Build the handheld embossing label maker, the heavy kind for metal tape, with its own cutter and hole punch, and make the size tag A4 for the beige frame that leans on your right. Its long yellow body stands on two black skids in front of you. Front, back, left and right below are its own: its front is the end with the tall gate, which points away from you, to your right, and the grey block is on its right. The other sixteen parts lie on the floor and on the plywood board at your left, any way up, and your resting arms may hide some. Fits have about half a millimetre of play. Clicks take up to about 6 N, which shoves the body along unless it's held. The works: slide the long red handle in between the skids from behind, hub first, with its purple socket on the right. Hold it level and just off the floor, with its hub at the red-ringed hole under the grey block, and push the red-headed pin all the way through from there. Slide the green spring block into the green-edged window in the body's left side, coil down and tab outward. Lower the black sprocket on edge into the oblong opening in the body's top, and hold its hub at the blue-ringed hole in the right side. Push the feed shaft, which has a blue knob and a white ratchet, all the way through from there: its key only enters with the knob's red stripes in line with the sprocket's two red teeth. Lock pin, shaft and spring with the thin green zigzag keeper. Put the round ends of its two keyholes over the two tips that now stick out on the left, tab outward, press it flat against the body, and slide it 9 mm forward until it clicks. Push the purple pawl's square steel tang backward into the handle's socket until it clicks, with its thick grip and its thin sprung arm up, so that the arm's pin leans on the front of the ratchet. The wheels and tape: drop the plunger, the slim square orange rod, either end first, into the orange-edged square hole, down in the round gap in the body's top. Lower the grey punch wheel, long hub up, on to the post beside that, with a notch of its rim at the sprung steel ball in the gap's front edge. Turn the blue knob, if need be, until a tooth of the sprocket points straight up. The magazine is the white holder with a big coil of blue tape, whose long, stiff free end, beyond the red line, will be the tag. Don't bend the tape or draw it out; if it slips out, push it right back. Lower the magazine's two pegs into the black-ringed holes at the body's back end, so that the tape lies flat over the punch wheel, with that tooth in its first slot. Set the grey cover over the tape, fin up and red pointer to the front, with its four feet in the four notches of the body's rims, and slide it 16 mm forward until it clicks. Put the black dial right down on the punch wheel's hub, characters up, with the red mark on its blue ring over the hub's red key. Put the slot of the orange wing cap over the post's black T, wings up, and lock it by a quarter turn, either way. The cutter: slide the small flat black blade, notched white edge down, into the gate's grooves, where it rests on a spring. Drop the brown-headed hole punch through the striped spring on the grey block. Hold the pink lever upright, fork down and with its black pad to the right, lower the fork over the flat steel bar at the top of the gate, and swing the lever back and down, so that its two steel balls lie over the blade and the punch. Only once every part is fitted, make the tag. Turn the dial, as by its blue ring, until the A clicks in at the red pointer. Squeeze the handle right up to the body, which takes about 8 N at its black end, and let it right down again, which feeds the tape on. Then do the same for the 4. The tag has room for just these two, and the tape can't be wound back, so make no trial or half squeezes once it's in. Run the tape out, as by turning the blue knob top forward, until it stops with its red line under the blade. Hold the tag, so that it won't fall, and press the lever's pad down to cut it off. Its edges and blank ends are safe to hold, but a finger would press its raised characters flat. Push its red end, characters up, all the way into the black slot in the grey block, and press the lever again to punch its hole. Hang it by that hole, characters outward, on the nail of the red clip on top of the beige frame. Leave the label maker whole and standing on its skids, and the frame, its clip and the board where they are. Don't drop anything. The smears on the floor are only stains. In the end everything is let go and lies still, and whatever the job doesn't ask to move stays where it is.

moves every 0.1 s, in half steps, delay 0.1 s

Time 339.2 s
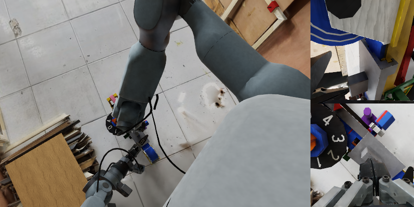C571 R477766309503600499599497485003e506615351 L489777304556534575472594478102e437676195

R514512502 L512460525510500495500
R514512502 L512458528510500495500
R514512502 L514458529510502495500
R514512502 L514456532511502494500
